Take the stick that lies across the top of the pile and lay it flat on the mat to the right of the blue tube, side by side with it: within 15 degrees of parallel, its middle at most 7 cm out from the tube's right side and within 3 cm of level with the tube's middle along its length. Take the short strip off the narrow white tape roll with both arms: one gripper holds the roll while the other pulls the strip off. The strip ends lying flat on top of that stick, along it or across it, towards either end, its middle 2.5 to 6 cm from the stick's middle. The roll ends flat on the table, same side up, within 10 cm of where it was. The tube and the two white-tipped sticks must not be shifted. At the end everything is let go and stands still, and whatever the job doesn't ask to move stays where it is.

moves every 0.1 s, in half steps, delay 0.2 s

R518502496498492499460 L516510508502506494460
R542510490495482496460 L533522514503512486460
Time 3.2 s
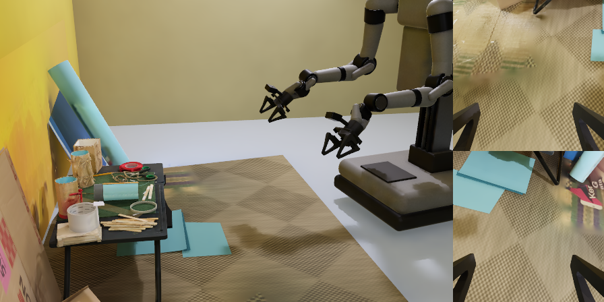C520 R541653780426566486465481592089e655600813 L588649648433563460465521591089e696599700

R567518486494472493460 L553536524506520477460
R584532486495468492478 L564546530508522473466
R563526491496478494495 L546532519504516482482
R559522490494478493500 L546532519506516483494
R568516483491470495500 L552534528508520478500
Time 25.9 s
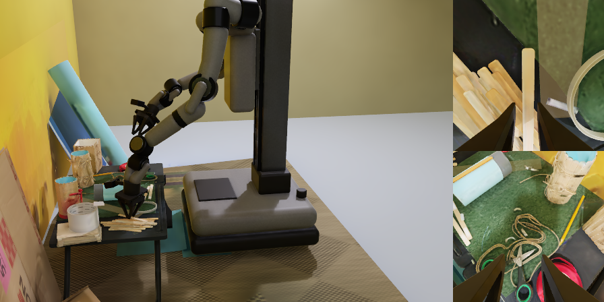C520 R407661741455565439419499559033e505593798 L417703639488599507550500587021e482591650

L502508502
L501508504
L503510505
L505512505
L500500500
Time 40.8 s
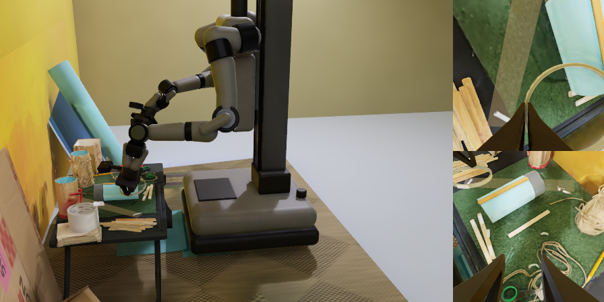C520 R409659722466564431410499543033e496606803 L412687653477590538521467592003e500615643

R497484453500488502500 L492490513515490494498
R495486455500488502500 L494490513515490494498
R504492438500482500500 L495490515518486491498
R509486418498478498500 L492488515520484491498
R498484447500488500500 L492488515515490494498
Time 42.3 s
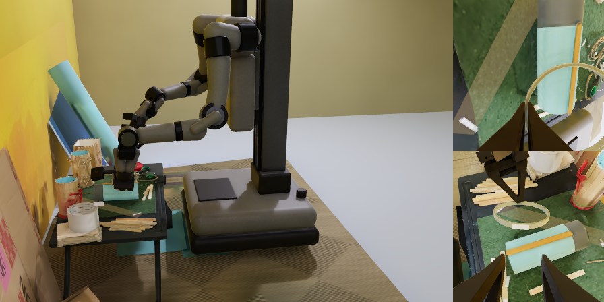C520 R411661687486565425402500518033e478611786 L408684656477580555491442581003e490614648

R499502484 L499494508507496497498
R501506484 L499494506507496497498
R501502484 L499494508506496499498e499492492
R500498488 L499494506e500492490
R499496494 L503496496
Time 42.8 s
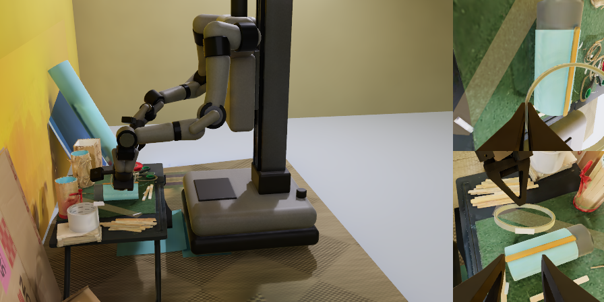C520 R410663684487565425402500518033e477612783 L407683657477578557487439578003e488613648

R501496496 L503498494
R501496496 L500496502
R501496496
R501498496
R503496496
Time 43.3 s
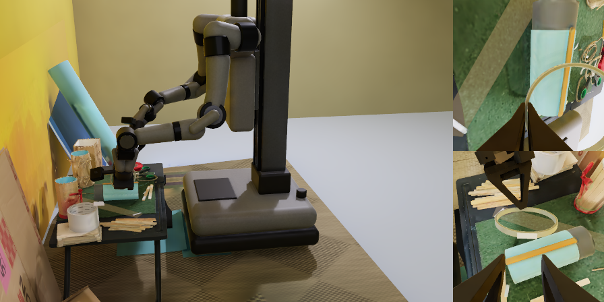C520 R410663683487564425402500517033e477612782 L407683658476578558486438577003e488613648

R502498498
hold
hold
R496506489500500498500
R493512483
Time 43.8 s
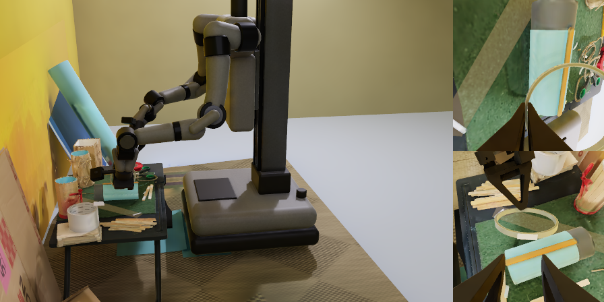C520 R410663683487564425401500517033e477612781 L407683658476578558486438577003e488613647

R491512478498500498500
R493506481
R496502489498500498500
R498502489
R498506489
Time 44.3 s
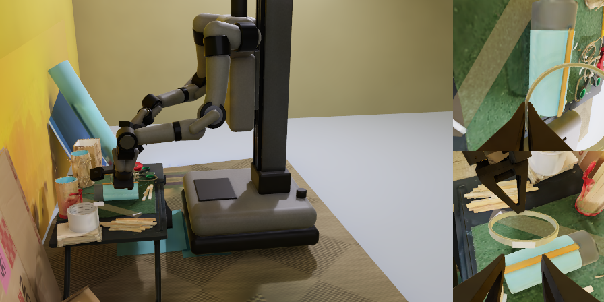C520 R409666680487564425402501518033e476613778 L407683658476578558486438577003e488613647

R498508488
R498506486
R498502488
R497498493
hold
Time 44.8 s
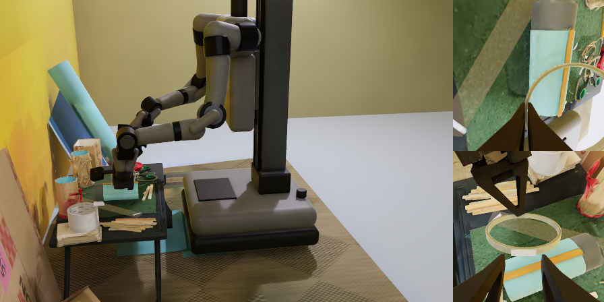C520 R408668677487564424402502518033e475614775 L407683658476578558486438577003e488613647

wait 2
R501500496
R501504492
R502506490
R499504492
R499500496
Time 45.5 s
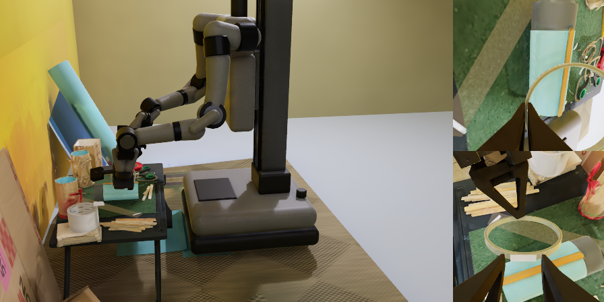C520 R408669676488564424402502518033e475614774 L407683658476578558486438577003e488613647

hold
R498498498498500500495
R498498498498500500495
R498498500500500500494
R500498500500500500494 L502498502
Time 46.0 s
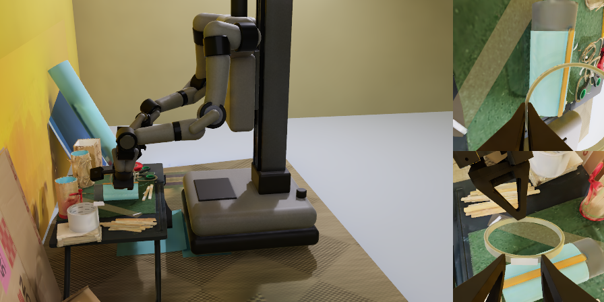C520 R408670675488564424402502518031e475615773 L407683658476578558486438577003e488613647

R500498502500500500494
R498498502500500500494
R500498500500500500494
R502498500500500500495
R502500500500500500495
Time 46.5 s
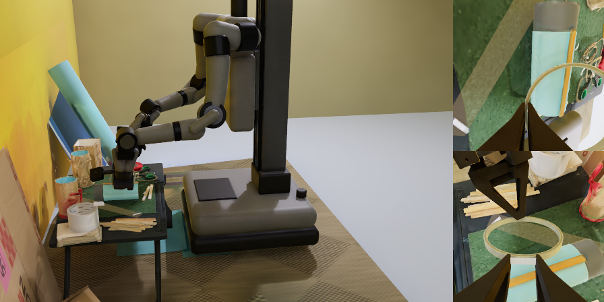C520 R408670675488564424402502518022e475615773 L407683657476578558486438578003e488613647

R501496504500500500507
R501494506
R502490511
R504484513
R505480519
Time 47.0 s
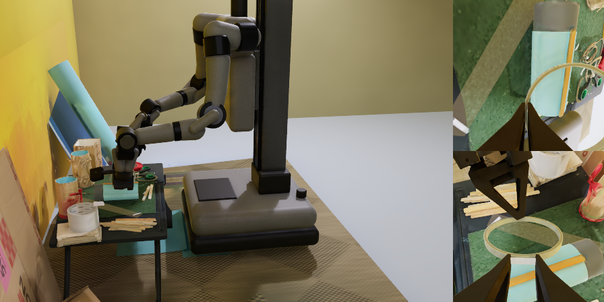C520 R408669675488564424402502517022e475614773 L407683657476578558486438577003e488613647

R504480527
R503488521
R504498511
R506502503
R504500501
